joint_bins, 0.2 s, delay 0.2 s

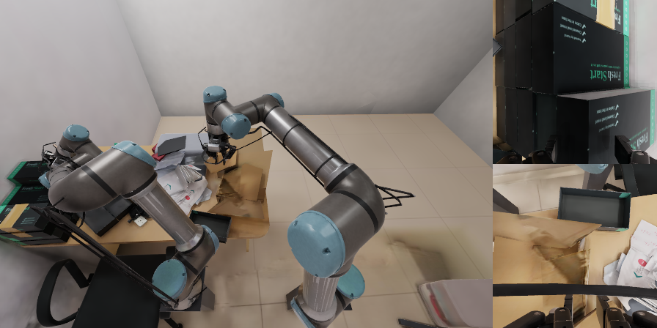R joints 123 -73 69 -84 -87 40, 424 152 349, -5 3 -100, 12 99 2, 28. L joints -35 -121 -87 -24 117 61, 464 944 242, -5 71 -70, -5 70 72, 63. Camera -120 53 987, 64 -1 -77, -1 -100 1

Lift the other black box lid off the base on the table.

128 128 128 128 128 128 81 128 128 128 128 128 128 184
